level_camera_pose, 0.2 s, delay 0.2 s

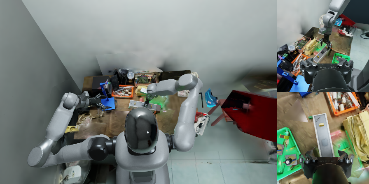R 42 1404 667, -15 99 7, 37 0 93, 92. L -241 1112 546, 70 65 30, 40 -1 -91, 92. Camera 1502, -2 87 49, 100 2 0
R511851417485599507537500593092 L440778387570565530540499409092

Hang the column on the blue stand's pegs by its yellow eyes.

R509852418484599505527499596092 L440778386570565530540499408092
